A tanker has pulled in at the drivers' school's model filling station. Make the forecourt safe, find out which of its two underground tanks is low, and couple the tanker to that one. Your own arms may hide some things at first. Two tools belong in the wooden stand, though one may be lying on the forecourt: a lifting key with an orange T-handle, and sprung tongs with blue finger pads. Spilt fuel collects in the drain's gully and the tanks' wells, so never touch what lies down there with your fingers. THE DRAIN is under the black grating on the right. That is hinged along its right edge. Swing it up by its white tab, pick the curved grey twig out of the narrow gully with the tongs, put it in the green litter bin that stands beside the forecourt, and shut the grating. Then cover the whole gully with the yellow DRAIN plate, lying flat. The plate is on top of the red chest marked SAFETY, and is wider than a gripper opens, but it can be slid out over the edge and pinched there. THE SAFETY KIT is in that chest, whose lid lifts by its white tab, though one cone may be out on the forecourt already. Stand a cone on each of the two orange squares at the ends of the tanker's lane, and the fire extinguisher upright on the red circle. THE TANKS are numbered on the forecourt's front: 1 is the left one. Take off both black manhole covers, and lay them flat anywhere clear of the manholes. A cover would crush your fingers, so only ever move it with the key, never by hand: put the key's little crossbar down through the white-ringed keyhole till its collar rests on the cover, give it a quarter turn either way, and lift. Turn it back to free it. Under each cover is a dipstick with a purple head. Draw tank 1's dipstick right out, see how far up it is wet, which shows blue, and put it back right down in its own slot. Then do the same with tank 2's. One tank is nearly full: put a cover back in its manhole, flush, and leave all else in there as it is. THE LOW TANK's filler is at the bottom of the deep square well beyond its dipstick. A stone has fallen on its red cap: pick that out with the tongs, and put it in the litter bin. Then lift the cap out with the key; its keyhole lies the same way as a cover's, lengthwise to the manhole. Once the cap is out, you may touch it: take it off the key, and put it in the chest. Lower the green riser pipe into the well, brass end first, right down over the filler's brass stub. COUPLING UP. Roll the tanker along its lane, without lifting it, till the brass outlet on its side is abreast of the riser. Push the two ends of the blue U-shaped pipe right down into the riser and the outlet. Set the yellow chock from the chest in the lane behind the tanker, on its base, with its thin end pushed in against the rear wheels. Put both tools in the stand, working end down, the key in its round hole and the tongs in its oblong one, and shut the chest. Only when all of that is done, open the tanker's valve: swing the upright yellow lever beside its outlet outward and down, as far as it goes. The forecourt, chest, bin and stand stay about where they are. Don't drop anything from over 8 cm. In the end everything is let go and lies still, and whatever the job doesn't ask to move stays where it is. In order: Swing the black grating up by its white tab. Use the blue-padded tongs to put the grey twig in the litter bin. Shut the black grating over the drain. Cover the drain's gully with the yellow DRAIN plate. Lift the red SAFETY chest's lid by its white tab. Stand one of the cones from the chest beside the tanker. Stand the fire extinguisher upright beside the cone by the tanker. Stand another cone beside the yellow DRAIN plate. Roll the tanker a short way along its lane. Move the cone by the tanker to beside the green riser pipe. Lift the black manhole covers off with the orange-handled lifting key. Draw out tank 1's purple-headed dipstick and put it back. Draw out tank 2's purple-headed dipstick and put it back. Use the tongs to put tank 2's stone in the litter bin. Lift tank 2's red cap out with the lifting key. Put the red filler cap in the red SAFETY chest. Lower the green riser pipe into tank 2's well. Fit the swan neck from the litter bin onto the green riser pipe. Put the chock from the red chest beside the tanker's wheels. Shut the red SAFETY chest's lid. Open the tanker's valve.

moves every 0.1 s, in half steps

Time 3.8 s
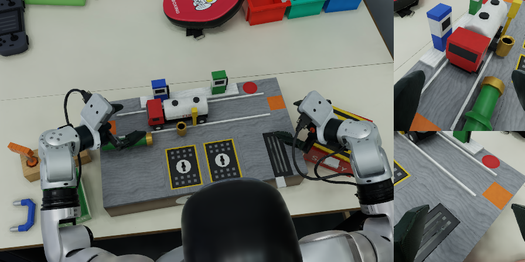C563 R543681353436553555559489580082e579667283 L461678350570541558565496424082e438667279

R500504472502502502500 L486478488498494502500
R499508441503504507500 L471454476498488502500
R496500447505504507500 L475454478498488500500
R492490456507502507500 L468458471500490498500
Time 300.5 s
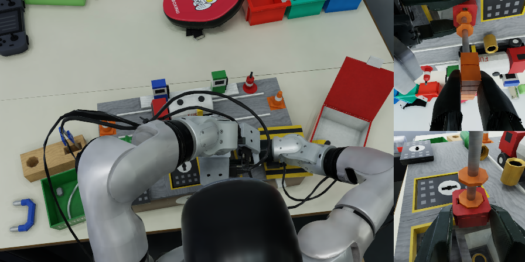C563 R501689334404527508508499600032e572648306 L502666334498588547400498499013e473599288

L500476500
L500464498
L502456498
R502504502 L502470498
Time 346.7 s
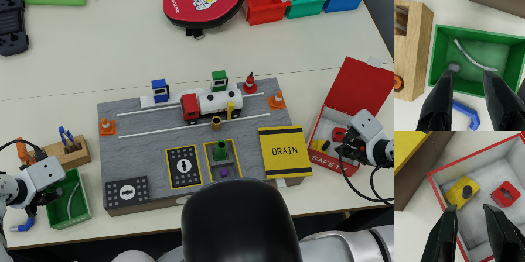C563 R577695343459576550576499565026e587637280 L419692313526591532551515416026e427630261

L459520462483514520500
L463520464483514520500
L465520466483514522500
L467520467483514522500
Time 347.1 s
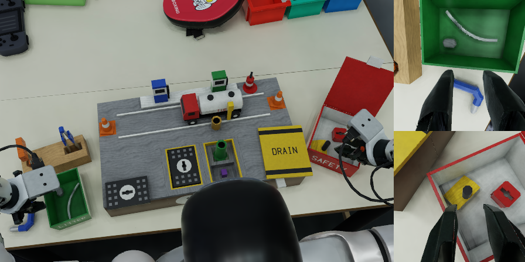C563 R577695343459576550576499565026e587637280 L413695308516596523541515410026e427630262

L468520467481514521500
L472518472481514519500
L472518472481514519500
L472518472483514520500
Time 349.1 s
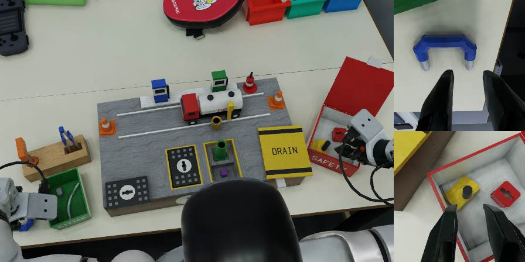C563 R577695343459576550576499565026e587637280 L398703299479598498511501401026e427632266

L500508488
L500508488
L499506490
L499504494
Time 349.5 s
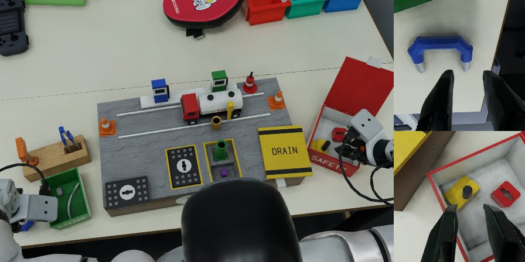C563 R577695343459576550576499565026e587637280 L398704298479598497511499401026e427632267

L501502496
hold
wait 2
L496514499
L494526499500498500500
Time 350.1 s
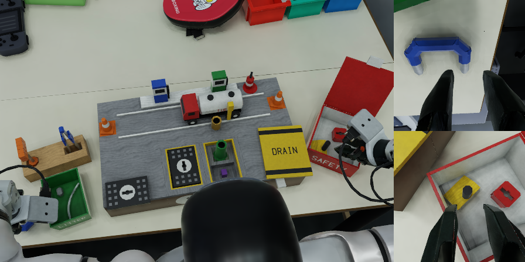C563 R577695343459576550576499565026e587637280 L398705297479598496511498401026e427632267

L492524499
L494518501
L494518501
L496518501
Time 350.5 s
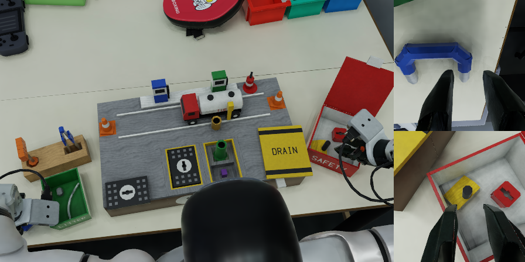C563 R577695343459576550576499565026e587637280 L398709297479598495512498401026e427634269

L496514501
L494514501
L494516499
L494510499
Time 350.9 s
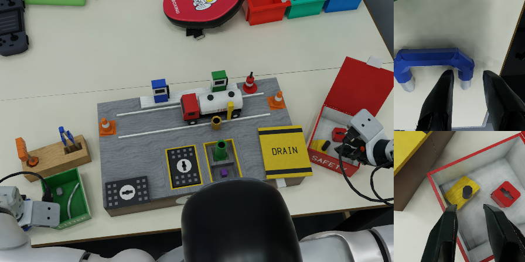C563 R577695343459576550576499565026e587637280 L397713297479598495511498401026e427637271

L496504501
L498504502
L498504500
hold
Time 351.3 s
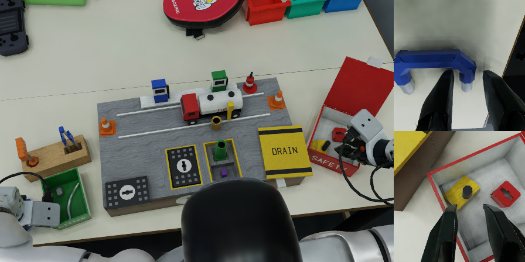C563 R577695343459576550576499565026e587637280 L397713297479598496512498401026e427637272

L498500498502496500480
L498500498500498500480
L500500498500498500490
L500500498500498500494
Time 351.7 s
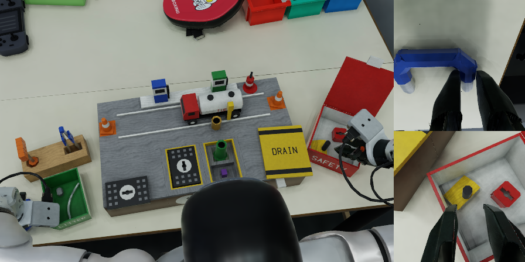C563 R577695343459576550576499565026e587637280 L396713297479598496512499401013e427637272

L500500500500498500494
L500500500500500500494
hold
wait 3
L500488500
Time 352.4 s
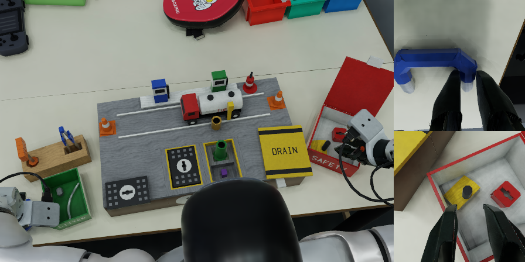C563 R577695343459576550576499565026e587637280 L396713297479598496513499401013e427637271

L500476500
L512438504501500490490
L523408505501500482490
L558402521504502474490
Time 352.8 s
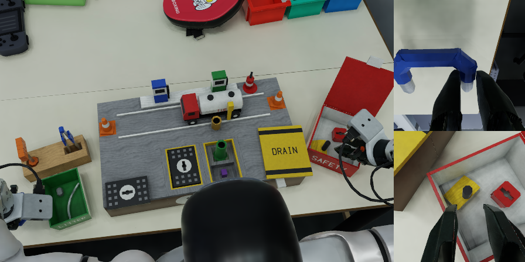C563 R577695343459576550576499565026e587637280 L398701298485599497515500401013e427632267

L588416533504506472490
L596440534502504474490
L590454534503502478490
L584462533503502480490
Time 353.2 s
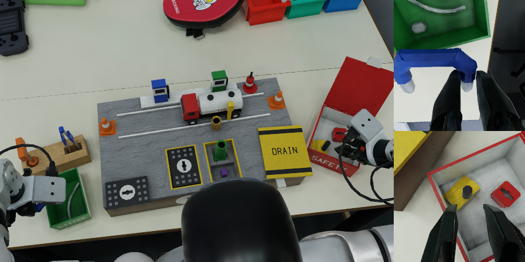C563 R577695343459576550576499565026e587637280 L413691303499600498513498401013e428629262

L557472525504500486490
L559474527504502486490
L566474530504502484490
L581468538507502481490
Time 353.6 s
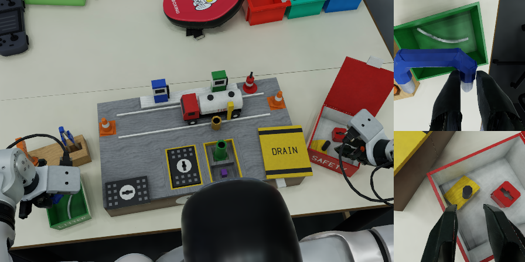C563 R577695343459576550576499565026e587637280 L422687306507600499514498401013e428628262

L558476529506500487490
L561476527506502487490
L570476531506502485490
L584470535507502481490
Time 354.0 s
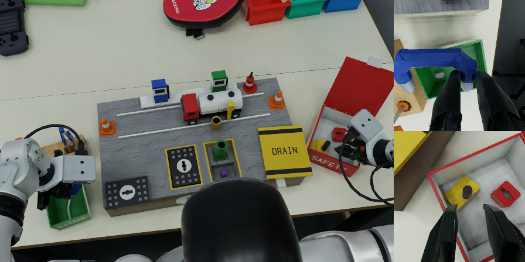C563 R577695343459576550576499565026e587637280 L431684309514599500515498401014e428627263

L561478527504502486490
L561478527504502486490
L570478531506502485490
L586474535507502483490
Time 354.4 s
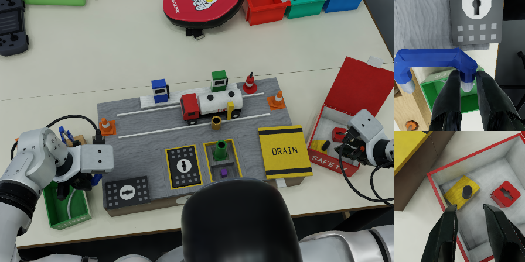C563 R577695343459576550576499565026e587637280 L442682313522598501514498401014e429626267

L561480527506502487490
L561480525506502487490
L569478528507502483490
L578478532507502481490
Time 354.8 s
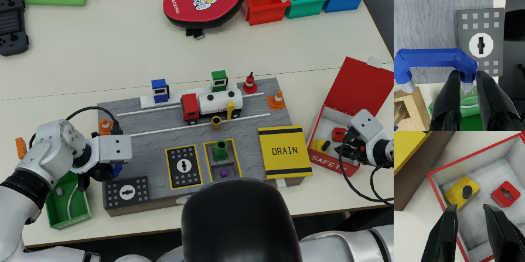C563 R577695343459576550576499565026e587637280 L454679317531595502514498401014e430625272

L582476532507502479490
L584476535507502477490
L567478528507500481490
L569480528507500479490
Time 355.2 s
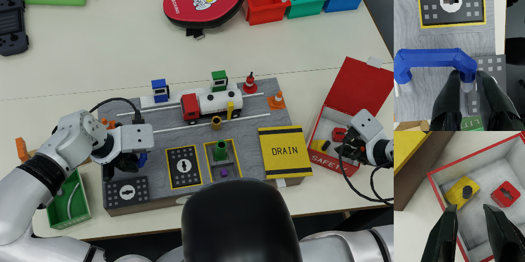C563 R577695343459576550576499565026e587637280 L465677321540591503513498401014e432624278

L573480529507500477490
L580480532508500473490
L578478532508500471490
L572478531509500469490
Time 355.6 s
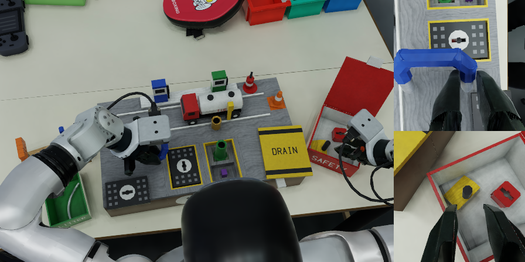C563 R577695343459576550576499565026e587637280 L478677326554584505514497401014e434626283

L571478529509502469490
L563478527511500469490
L561478525511502469490
L555478522511502469490
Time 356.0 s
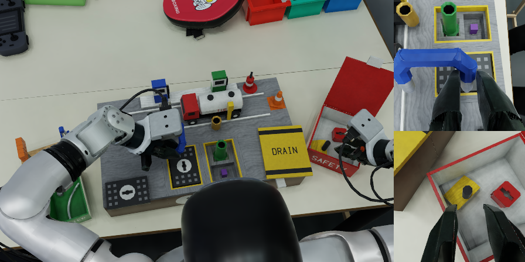C563 R577695343459576550576499565026e587637280 L487676329566574507514497401014e435629287

L553478522511502469490
L549478521511500469490
L550478519511502469490
L548476519511502469490
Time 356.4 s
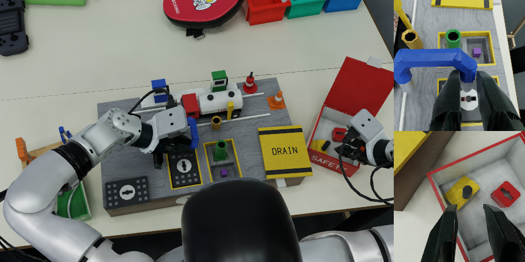C563 R577695343459576550576499565026e587637280 L493676331576564509514497401014e436632289

L546478519511502469490
L544476519511500467490
L544478519511500467490
L544476519511502467490
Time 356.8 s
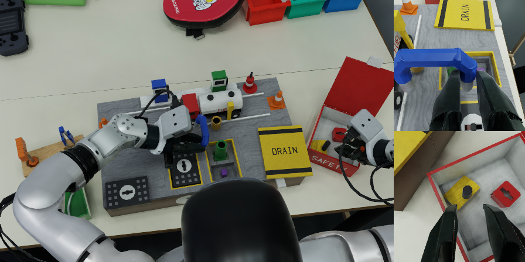C563 R577695343459576550576499565026e587637280 L499677333585551511514497401014e437637291

L542476518513502470490
L530474515511500477490
L526476514509500479490
L525480512507500479490
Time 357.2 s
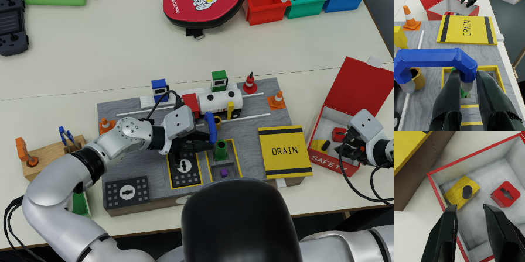C563 R577695343459576550576499565026e587637280 L505677335591539512514497401014e438642293

L527482512507502479490
L521478511509500483490
L519480509509500483490
L519484509507500481490
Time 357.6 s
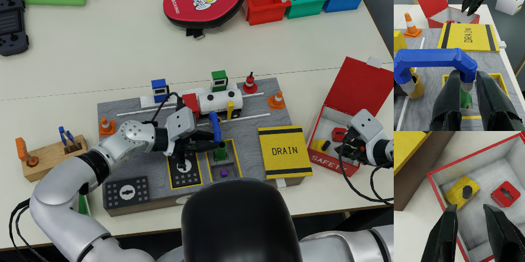C563 R577695343459576550576499565026e587637280 L507678336594531513514497401014e439646294

L521486509507502479490
L517486509509502483490
L511482508508500489490
L507482505505500495490
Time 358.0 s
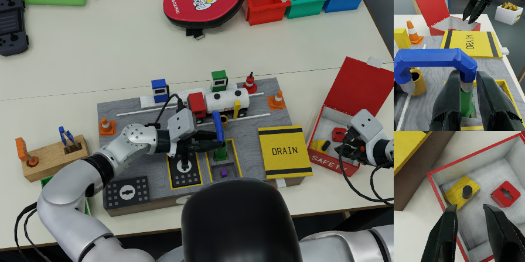C563 R577695343459576550576499565026e587637280 L508678337596525513514498401014e441649294

L508482501505502495490
L508482503
L508482503505500495490
L506484501
